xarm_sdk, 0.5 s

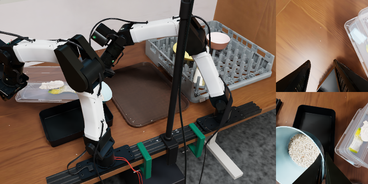R 290 195 159, 0 66 -75, 98 13 12, 5. L 309 497 187, 37 32 -87, 66 -75 0, 42. Camera -550 377 811, 69 -32 -64, -42 -91 0
right.set_servo_cartesian([290.1, 195.3, 159.4, 170.7, -40.4, 103.8])
right.set_gripper_position(46)
left.set_servo_cartesian([309.2, 496.6, 186.6, -179.8, -29.3, 41.0])
left.set_gripper_position(376)

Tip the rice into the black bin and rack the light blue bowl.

right.set_servo_cartesian([283.0, 286.7, 176.0, 133.2, -30.6, 151.0])
right.set_gripper_position(0)
left.set_servo_cartesian([309.2, 496.6, 186.5, -179.7, -29.3, 41.0])
left.set_gripper_position(375)
